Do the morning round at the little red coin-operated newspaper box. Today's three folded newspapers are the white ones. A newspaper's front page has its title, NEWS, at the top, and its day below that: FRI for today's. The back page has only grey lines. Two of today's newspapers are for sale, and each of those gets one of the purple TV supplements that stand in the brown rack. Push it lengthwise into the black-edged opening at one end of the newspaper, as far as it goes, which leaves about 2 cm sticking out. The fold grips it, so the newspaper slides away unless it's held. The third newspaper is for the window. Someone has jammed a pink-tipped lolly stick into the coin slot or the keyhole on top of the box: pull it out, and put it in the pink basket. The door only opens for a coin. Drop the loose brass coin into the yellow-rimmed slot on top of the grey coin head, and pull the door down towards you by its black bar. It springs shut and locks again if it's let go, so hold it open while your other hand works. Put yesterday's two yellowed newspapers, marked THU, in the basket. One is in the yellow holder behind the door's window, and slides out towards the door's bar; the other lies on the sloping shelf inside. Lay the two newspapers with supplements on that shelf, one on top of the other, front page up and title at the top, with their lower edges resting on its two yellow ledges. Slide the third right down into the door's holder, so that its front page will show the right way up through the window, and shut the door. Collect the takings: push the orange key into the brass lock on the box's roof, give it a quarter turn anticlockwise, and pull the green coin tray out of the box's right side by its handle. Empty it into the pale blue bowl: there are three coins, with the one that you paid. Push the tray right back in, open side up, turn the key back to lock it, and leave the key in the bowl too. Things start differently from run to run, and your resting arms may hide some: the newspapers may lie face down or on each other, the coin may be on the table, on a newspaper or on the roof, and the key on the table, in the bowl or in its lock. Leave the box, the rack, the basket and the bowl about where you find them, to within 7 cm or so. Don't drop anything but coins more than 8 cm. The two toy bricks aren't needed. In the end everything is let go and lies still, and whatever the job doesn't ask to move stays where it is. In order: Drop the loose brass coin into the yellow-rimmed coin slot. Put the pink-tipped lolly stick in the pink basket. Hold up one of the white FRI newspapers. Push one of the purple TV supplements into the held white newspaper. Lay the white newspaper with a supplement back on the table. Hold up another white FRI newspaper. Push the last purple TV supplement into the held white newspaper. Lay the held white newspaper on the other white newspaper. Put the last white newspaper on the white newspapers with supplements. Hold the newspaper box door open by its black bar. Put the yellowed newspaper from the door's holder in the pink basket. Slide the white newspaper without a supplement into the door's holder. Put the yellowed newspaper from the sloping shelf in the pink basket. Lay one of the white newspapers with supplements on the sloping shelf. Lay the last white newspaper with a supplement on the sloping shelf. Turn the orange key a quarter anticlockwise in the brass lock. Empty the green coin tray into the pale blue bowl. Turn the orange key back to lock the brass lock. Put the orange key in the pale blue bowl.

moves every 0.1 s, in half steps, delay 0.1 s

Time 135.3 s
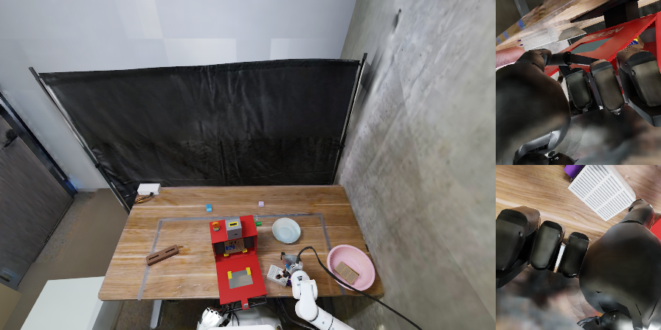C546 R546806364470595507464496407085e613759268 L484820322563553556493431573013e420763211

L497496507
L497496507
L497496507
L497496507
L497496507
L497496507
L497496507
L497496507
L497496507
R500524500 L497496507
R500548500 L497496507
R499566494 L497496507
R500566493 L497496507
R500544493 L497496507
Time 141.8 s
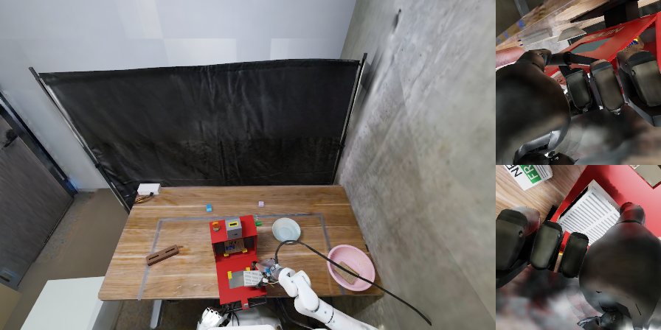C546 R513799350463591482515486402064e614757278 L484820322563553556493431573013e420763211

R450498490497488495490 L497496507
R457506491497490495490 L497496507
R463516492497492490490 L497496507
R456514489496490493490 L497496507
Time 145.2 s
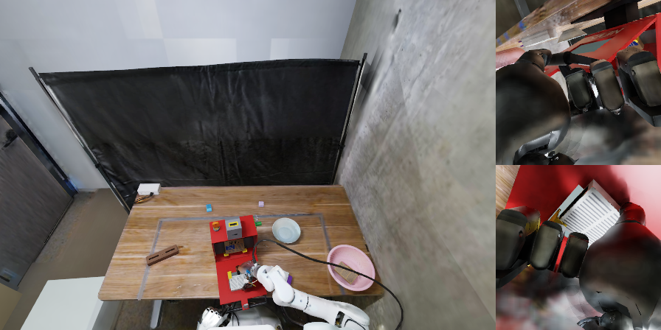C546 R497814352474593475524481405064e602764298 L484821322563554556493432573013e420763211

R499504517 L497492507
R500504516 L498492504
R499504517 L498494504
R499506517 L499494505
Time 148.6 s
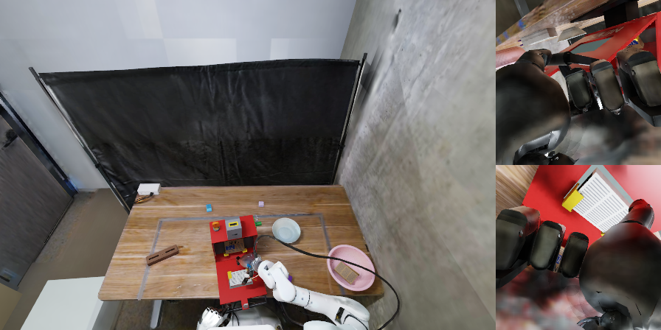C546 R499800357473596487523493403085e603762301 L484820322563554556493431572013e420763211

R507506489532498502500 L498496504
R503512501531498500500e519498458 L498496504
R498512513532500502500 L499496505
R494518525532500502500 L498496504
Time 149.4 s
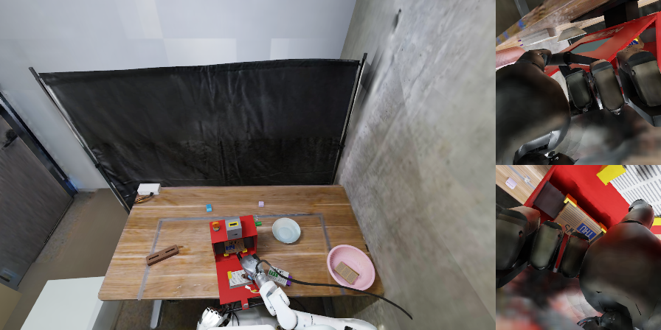C546 R497800368469588537521544413085e606764287 L484820322563553556493431572013e419763211

R482524555528500504500 L498496504
R493516535517500501500 L498496504
R496512533515500502500 L498496504
R491500540521500504500 L498496504
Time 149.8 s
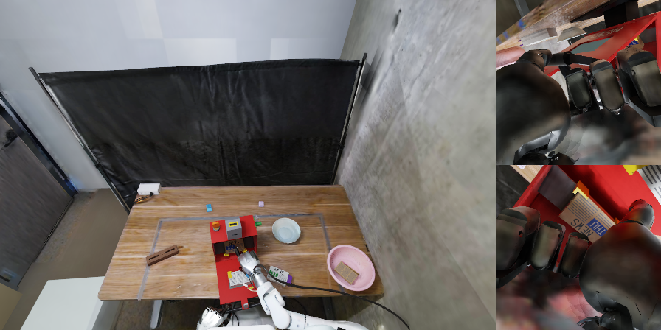C546 R494803377466579551520559422085e602769286 L484820322563553556493431572013e419763211

R496506540520500502500 L498496504
R497504523510500501500 L499496505
R498504520 L499496505
R494500522 L498496504
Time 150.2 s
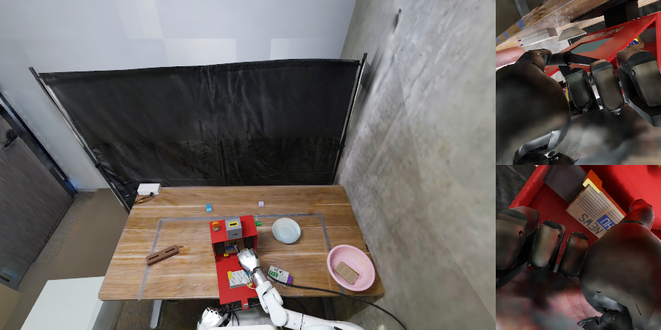C546 R493803383465573559518567428085e599771286 L484820322563553556493431572013e419763211

R497496525 L498496504
R499496522 L498496504
R498496520503500501500 L498496504
R497498518 L498496504
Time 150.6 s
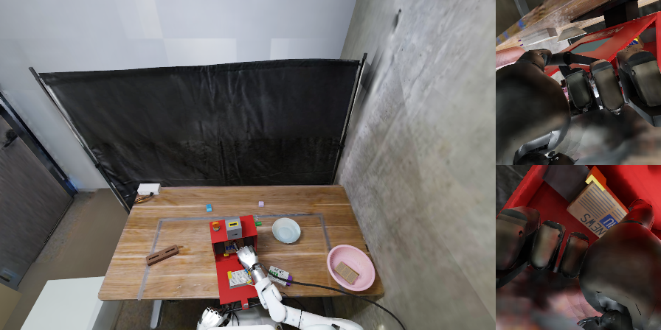C546 R492803387465572559518567428085e598771289 L484820322563553556493431572013e419763211

R497498518 L498496504
R499496517 L498496504
R500496512 L498496504
R499496505 L499496505
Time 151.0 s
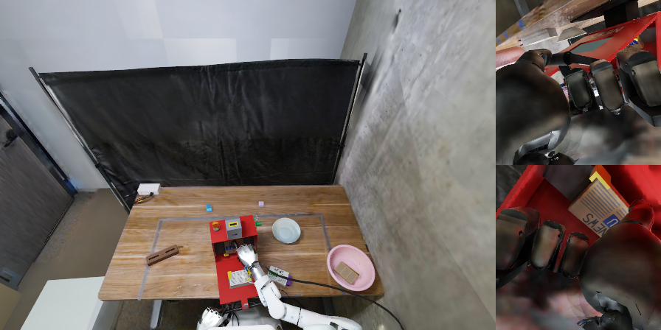C546 R492803389465572559518568429085e597772290 L484820322563553556493431572013e419763211

R499498503 L498496504
L498496504
L498496504
L498496504
L498496504
L498496504
L498496504
L498496504
L498496504
L499496505
L498496504
R492512510 L498496504
R485520518 L498496504
R482522517 L498496504
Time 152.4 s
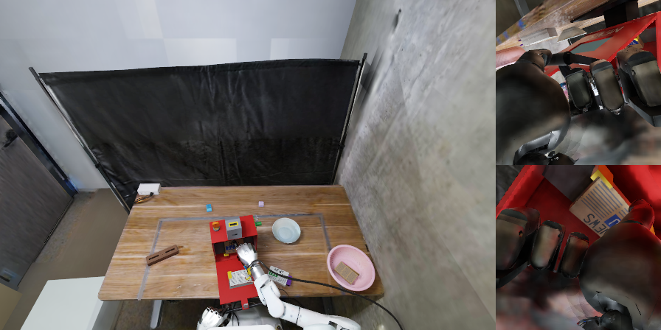C546 R491804391465572560518568429085e595772291 L484820322563553556493431572013e419763211

R485518514 L498496504
R491512505 L499496505
R496510505 L498496504
R494510506 L498496504
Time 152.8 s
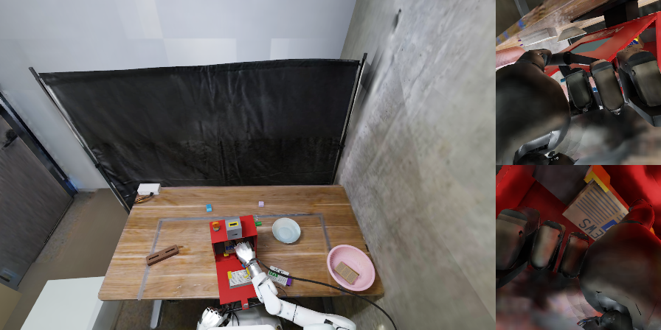C546 R489807394465572560518568429085e592774292 L484820322563553556493431572013e419763211

R495512508 L498496504
R495512508 L498496504
R496512509 L498496504
R495510508 L498496504
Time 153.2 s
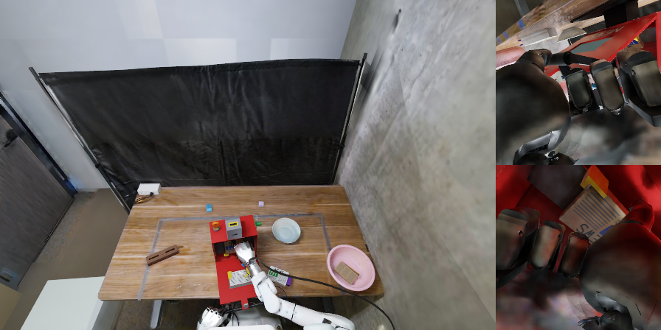C546 R489809396465572560518568429085e591775293 L484820322563553556493431572013e419763211

R498504504 L498496504
L498496504
L498496504
L498496504
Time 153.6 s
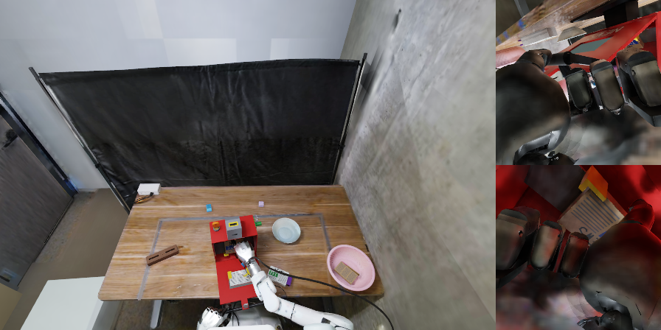C546 R488810396465572560518568429085e590775293 L484820322563553556493431572013e419763211

L498496504
L498496504
L498496504
L498496504
L498496504
L498496504
L498496504
L498496504
L498496504
R499500498500498500460 L498496504
R499500498500498500460 L498496504
R503502501500500500460 L498496504
R503502501500500500460 L498496504
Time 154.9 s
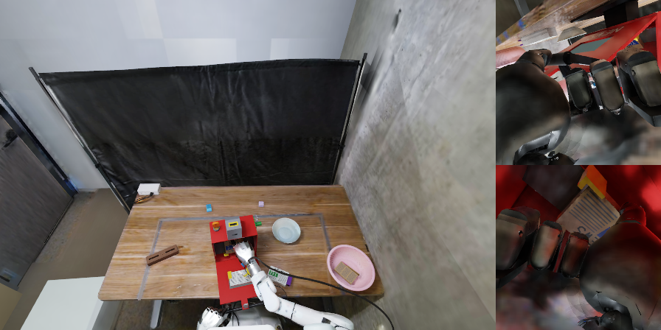C546 R488810396464572559519568429065e591774293 L484820322563553556493431572013e419763211

R501502502500500500460 L498496504
R500500500 L498496504
L498496504
L498496504
L498496504
R507472473 L498496504
R513444448 L498496504
R513454429 L498496504
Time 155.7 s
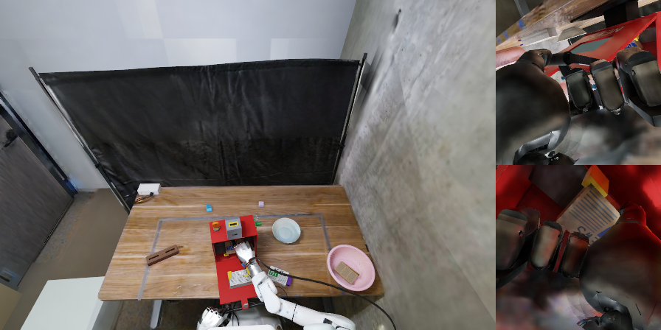C546 R490805392465572560519568429065e594773291 L484820322563553556493431572013e419763211

R516478425 L498496504
R518498424497500502490 L498496504
R545478443490506515490 L498496504
R572454461485512525490 L498496504
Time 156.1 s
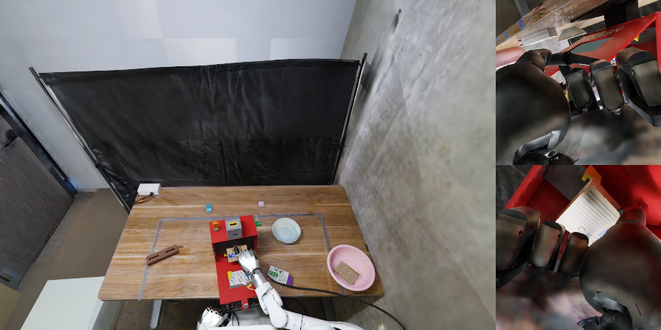C546 R495801379462572558515566426065e602768284 L484820322563553556493431572013e419763211

R590438479484516528490 L498496504
R588434480485518530490 L498496504
R577444477488518526490 L498498504
R566454474490516522490 L498498504
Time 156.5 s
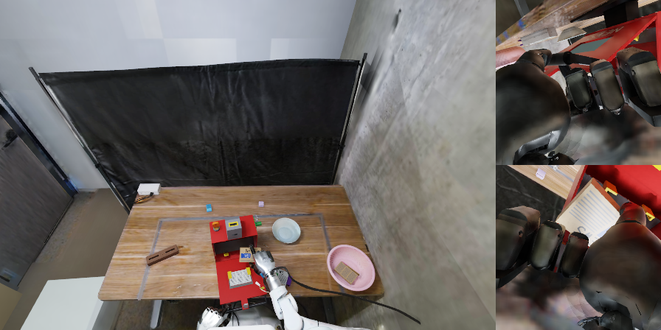C546 R511792375456571554495559419065e612759278 L484820322563553556493431572013e419763211

R556464476490514518490 L498496504
R555470472490516518490 L498498504
R557470466490518518490e525456448 L498498504
R552476466490516515490e518462440 L498498504
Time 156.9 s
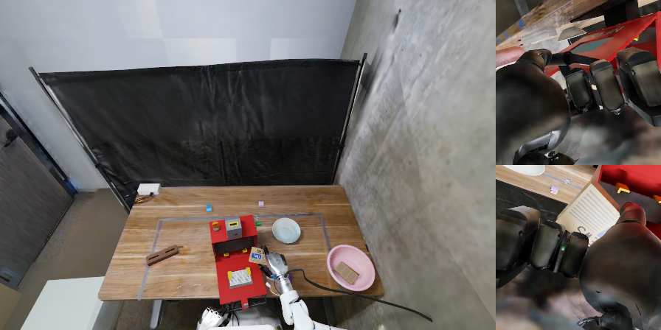C546 R523787370452569554477549416065e619749272 L484820322563553557493431572013e419763211

R555484463489516513490 L498498504
R559490458488518514490 L498498504
R557490459489518513490e501474408 L498498504
R558498461487520510490e493482402 L498498504
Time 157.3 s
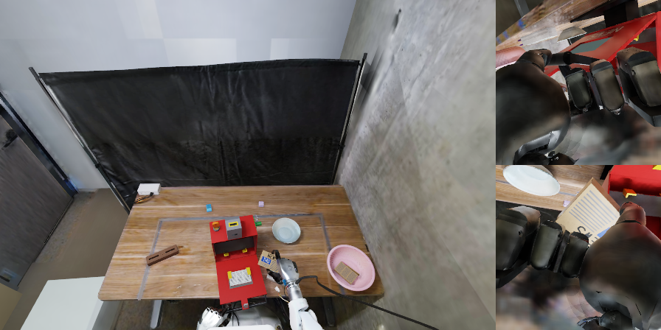C546 R533784362451569554463539416065e622742259 L484820322563553557493431572013e419763211

R563508458486522508490 L498498504
R562510456486520508490 L498498504
R565514461484518505490 L498498504
R568518466485518502490 L498498504
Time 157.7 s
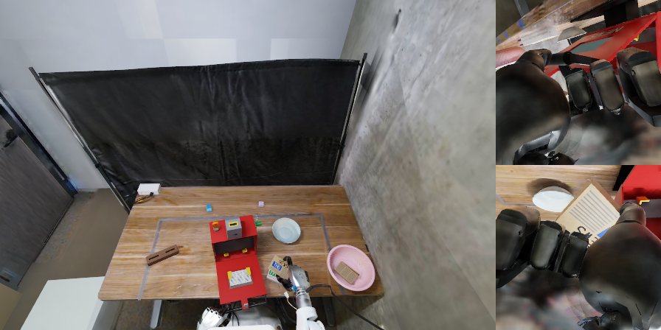C546 R545786354454571554449528419064e620737241 L484820322563553557493431572013e419763211

R568516469487518501490 L498498504
R567518476486516499490 L498498504
R569518482486514499490 L498498504
R572514487487514498490 L498498504
